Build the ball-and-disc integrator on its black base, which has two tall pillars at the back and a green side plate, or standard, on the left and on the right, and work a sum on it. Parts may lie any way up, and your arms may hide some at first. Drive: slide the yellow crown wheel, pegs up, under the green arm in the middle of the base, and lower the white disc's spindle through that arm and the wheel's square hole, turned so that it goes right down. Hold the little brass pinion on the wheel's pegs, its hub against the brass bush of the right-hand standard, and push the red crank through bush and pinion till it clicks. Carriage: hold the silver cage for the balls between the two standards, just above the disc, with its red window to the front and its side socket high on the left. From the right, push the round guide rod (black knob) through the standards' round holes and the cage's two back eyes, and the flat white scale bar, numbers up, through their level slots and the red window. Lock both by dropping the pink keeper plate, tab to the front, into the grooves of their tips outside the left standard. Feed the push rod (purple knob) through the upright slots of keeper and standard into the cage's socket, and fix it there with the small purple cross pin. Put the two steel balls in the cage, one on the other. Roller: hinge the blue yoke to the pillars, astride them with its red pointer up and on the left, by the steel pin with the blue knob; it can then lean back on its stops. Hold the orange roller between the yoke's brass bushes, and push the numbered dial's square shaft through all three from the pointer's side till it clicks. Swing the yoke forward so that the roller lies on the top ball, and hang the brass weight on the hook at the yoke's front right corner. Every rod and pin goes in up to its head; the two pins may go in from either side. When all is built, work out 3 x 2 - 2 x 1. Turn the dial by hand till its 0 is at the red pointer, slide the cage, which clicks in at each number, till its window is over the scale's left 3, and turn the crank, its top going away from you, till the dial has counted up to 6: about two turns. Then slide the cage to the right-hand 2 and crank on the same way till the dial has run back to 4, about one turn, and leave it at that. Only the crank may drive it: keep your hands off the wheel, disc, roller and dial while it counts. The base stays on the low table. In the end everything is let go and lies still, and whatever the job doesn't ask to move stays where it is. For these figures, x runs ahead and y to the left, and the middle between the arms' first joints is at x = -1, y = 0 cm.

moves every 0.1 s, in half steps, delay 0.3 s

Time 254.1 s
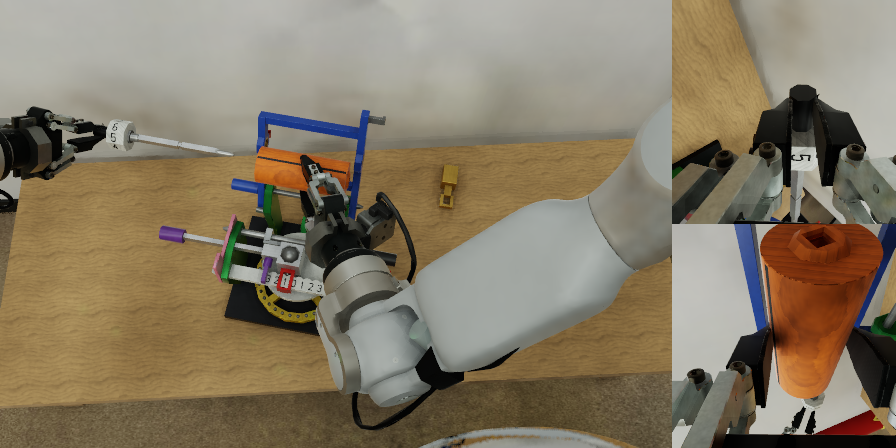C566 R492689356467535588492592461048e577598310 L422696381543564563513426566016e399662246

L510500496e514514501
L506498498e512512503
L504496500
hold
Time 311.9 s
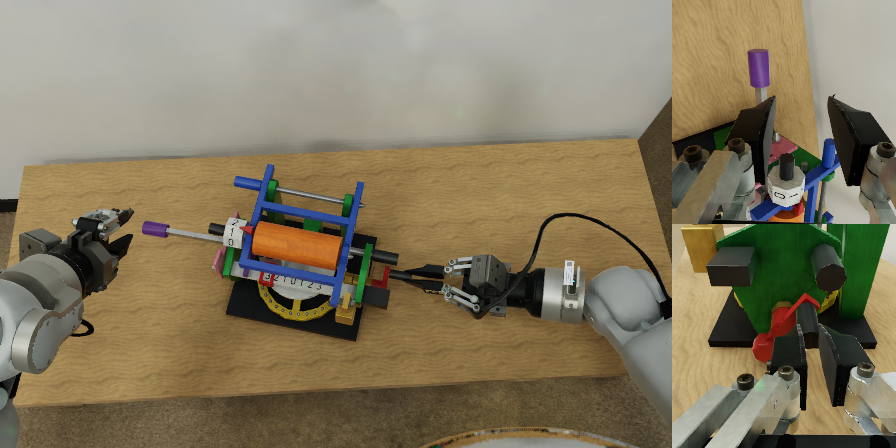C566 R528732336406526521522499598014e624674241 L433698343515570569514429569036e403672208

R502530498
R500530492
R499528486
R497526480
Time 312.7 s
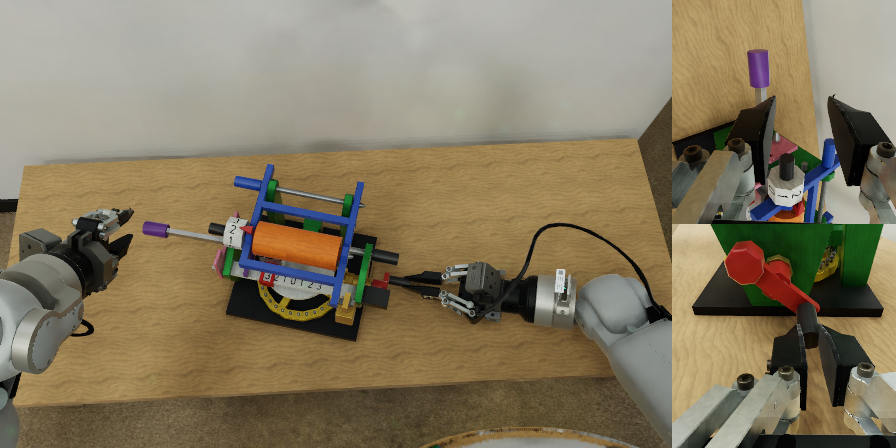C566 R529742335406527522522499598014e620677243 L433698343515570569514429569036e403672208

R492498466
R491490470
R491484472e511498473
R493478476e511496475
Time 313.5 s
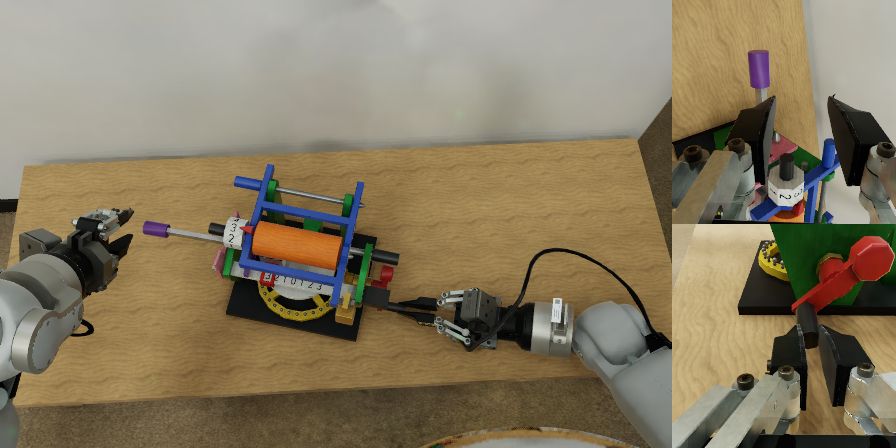C566 R526740325406527522522499598014e623676235 L433698343515570570514429569036e403672208

R500466504
R500468510
R501470516
R503472522
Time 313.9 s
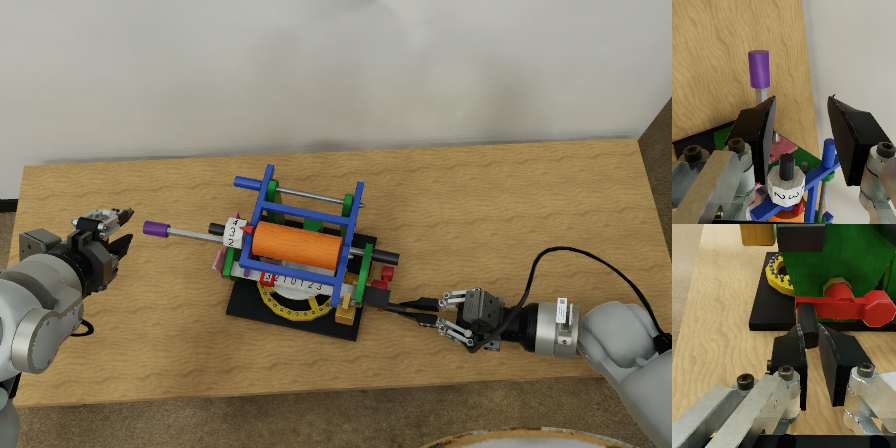C566 R526736324406527521522500598014e626674233 L433698343515570570514429569036e403672208

R505472530
R506480534
R508488536
R508498536
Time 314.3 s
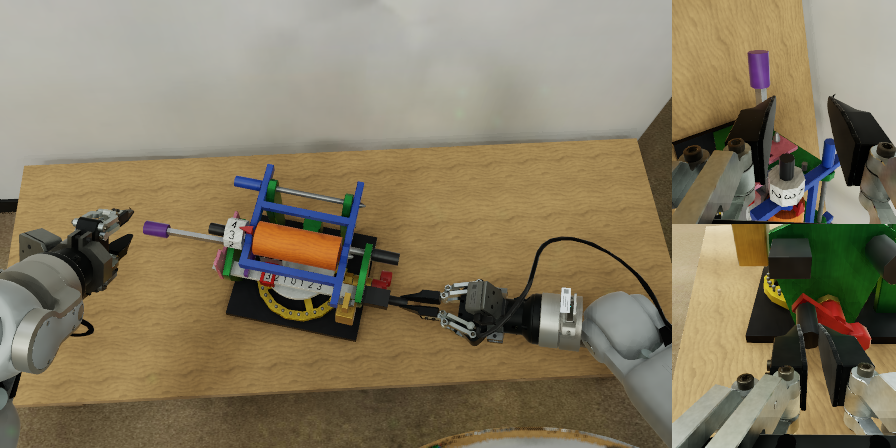C566 R526732326406527520521500598014e627673234 L433698343515570570514429569036e403672208

R508506532
R507514526
R507520524
R505524518
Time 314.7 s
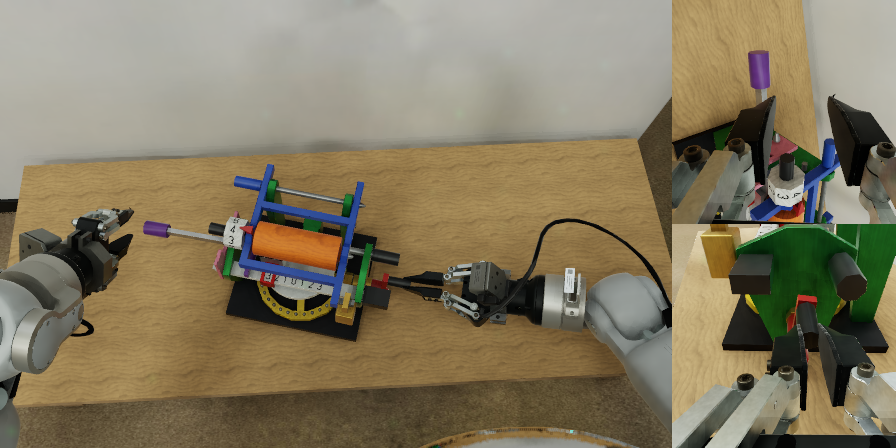C566 R528730334406527521522499598014e625674239 L433698343515570570514429569036e403672208

R505528512
R504530506
R502532502
R500530494
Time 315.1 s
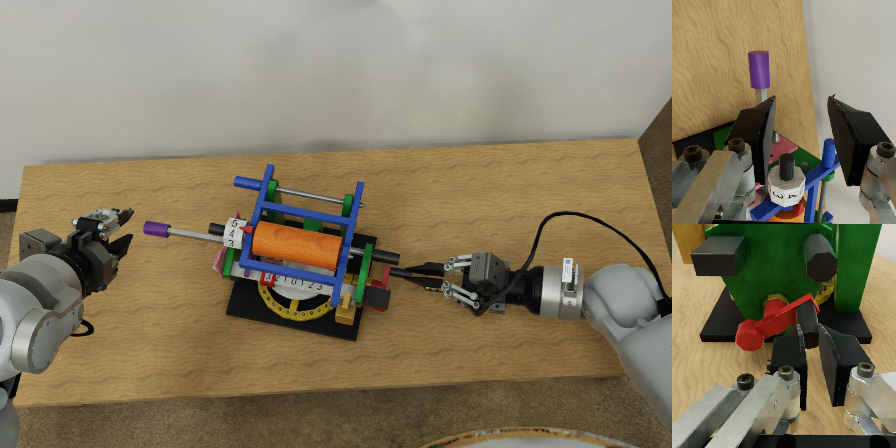C566 R529734338406526521522499598014e622676242 L433698343515570570514429569036e403672208

R499528488
R497526482
R495526478
R493520472
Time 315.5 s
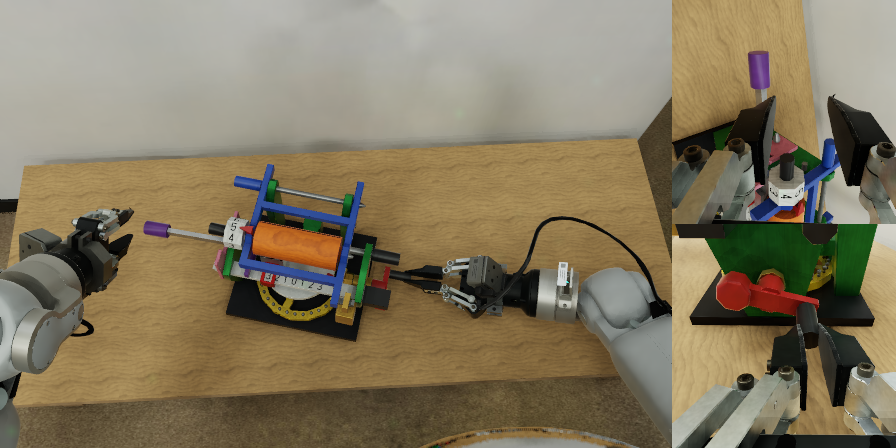C566 R529739338406526522522499598014e619677243 L433698343515570570514429569036e403672208

R491512470
R491506470
R493500474
R495498478
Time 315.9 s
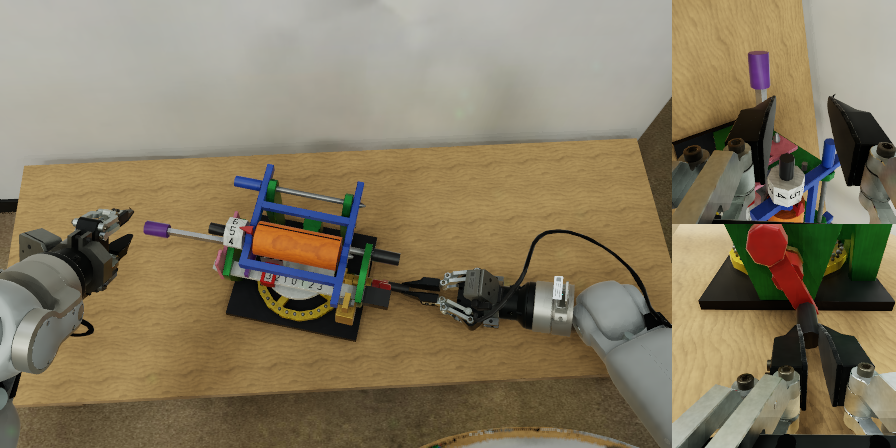C566 R528743334406527522522499597014e619678241 L433698343515570570514429569036e403672208

R497498486
R497496488
R497492486
R497492484
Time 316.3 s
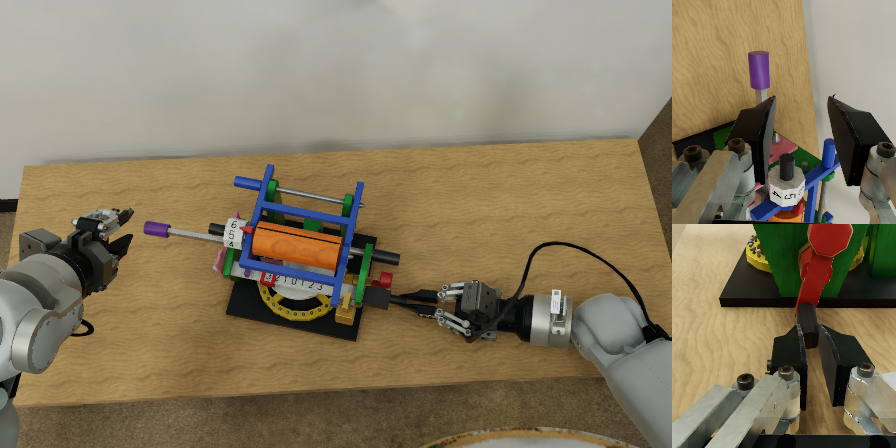C566 R527743330406527522522499598014e620678238 L433698343515570570514429569036e403672208

R497490486e503502484
R496494490e499504488
R498496494
hold
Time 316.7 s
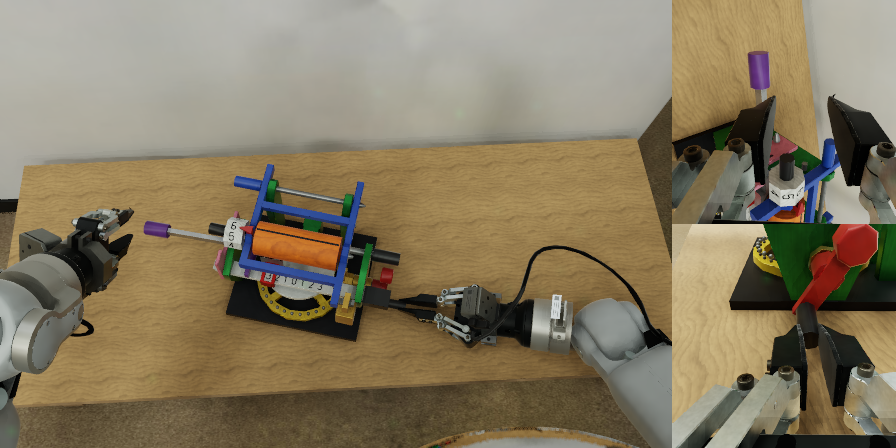C566 R527743328406527521522499598014e621677236 L433698343515570570514429569036e403672208

hold
hold
L504530506
L506558510
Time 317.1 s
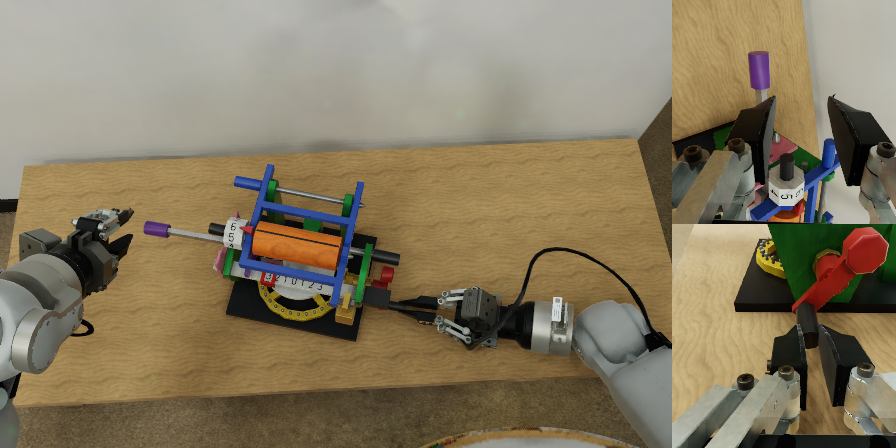C566 R527742327406527522522499598014e621677235 L433698343515570570514429569036e403673208

L508564504
L506562504
L506556508
L508554506
L506538504
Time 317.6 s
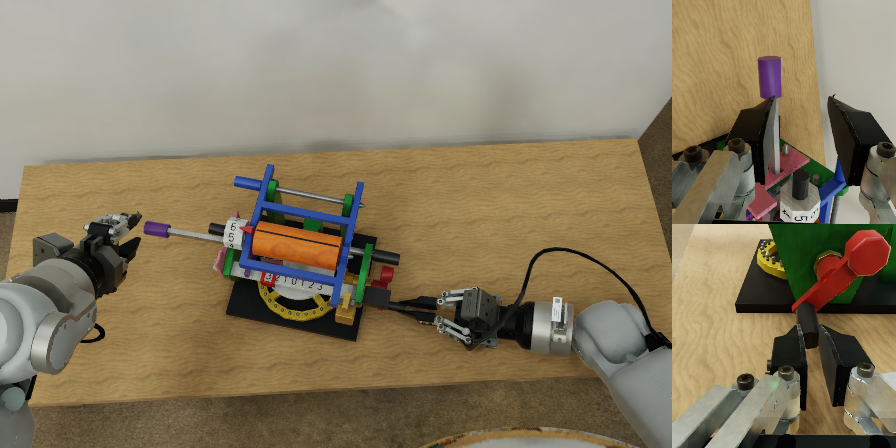C566 R527742327406527521522499598014e621677235 L434707346515570570514428568036e405675207

L504530508
L503524512
L506522510
L506514506
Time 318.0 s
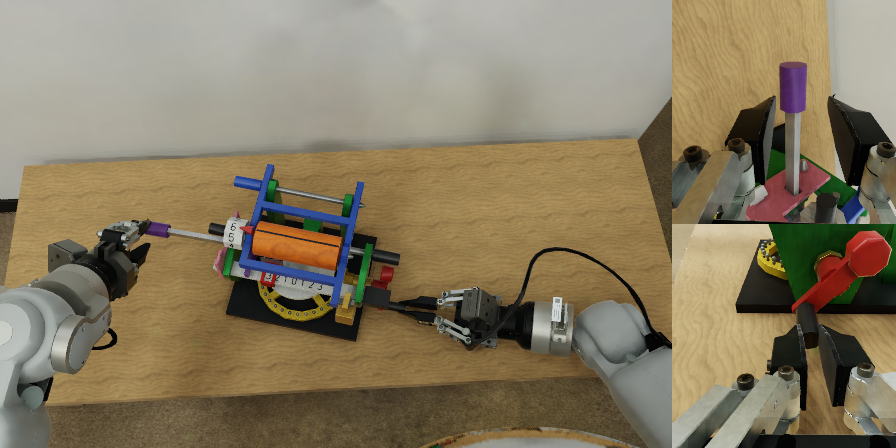C566 R527742327406527521522499598014e621677235 L434715347515570570514429569036e407676208

L504512506
L504512508
L504516510
L506516510
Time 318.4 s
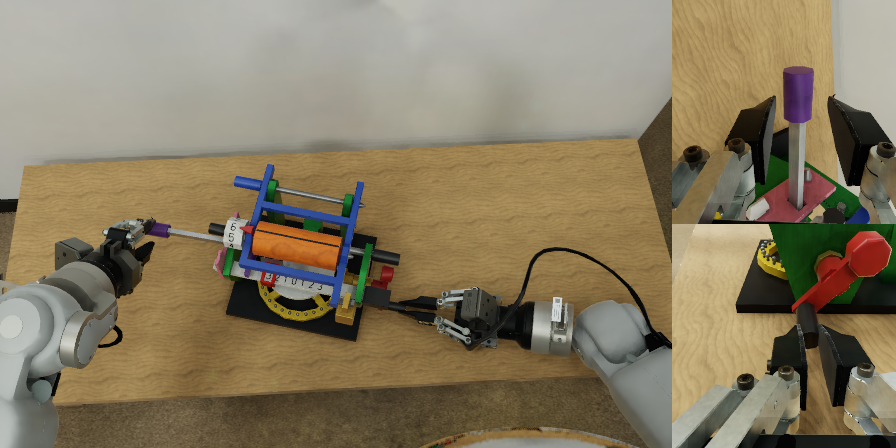C566 R527742327406527521522499598014e621677235 L435717349515570570514429569036e408677209

L504514508
L504508504500500498464
L502506500500500498464
L502504500500500498476
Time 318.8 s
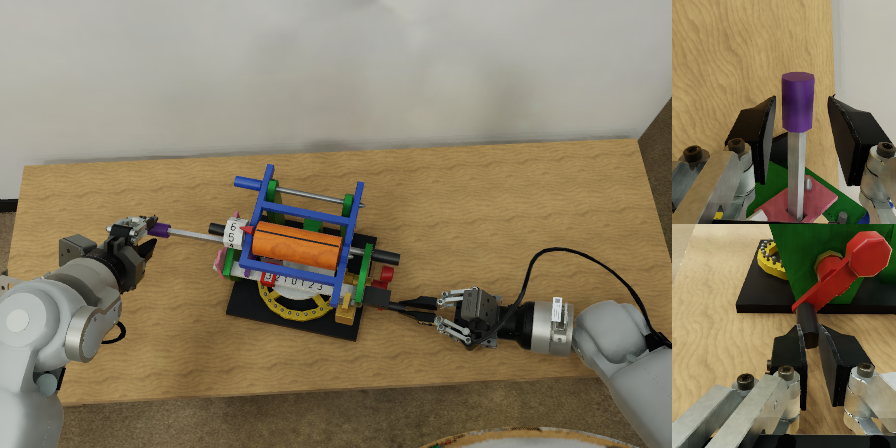C566 R527742327406527521522499598014e621677235 L435719351515570570514429569036e409678210

L502504500500500500482
L502502500500500500482
L502502500500500500482
hold
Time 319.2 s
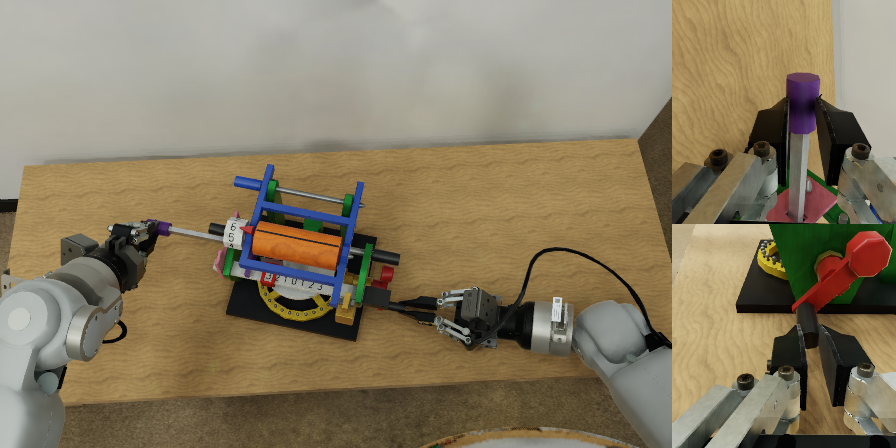C566 R527742327406527521522499598014e621677235 L435720351515570570513429569019e409678211

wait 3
L504496498
L508492498
L514494499
L520494497
L524496497
L532496496
L534496494
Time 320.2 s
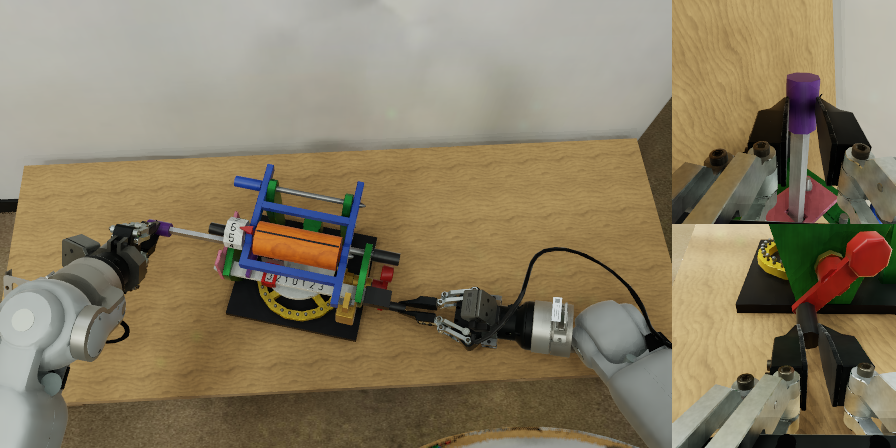C566 R527742327406527521522499598014e621677235 L436720351514570570513429569020e410679211

L530496495
L526496495
L532496494
L530496495
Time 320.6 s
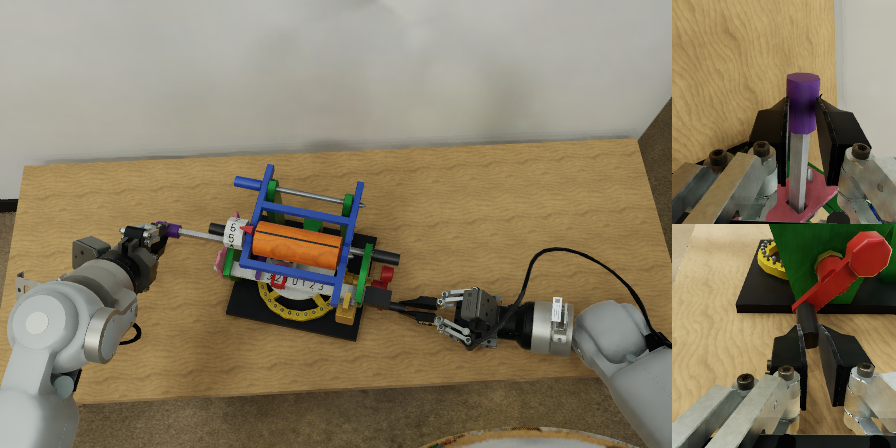C566 R527742327406527521522499598014e621677235 L439720350514570570513429569020e411679211

L526496495
L530496493
L530496495
L522496497
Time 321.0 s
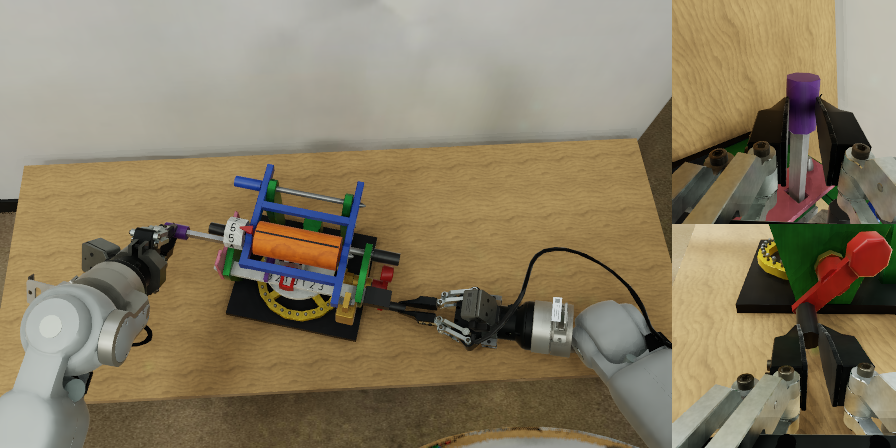C566 R527742327406527521522499598014e621677235 L443720349514570570513429569020e412680211

L526498495
L528496495
L524496495
L520496497
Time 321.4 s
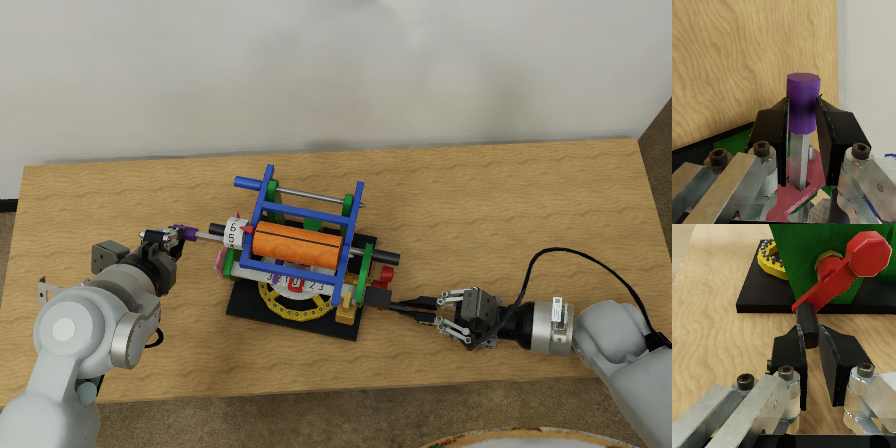C566 R527742327406527521522499598014e621677235 L447720348514570570513429569020e413681211

L520496497
L518496497
L512496499
L508496498
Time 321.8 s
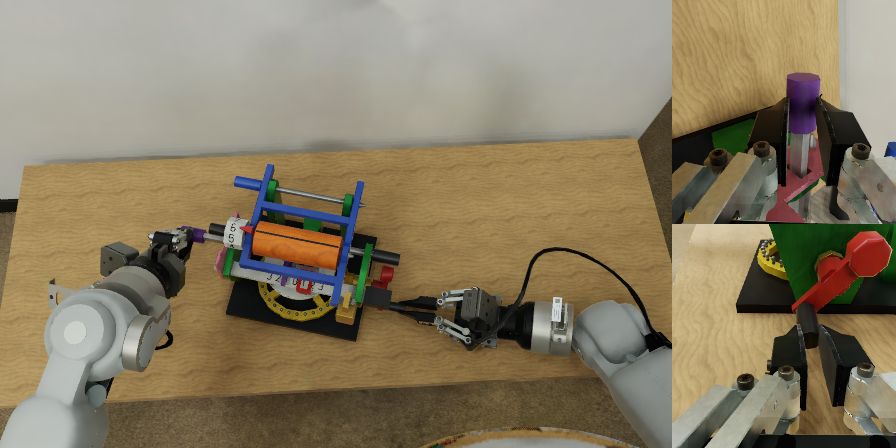C566 R527742327406527521522499598014e621677235 L449720348514570570513429569020e414682211

L508496498
L508496500
hold
hold
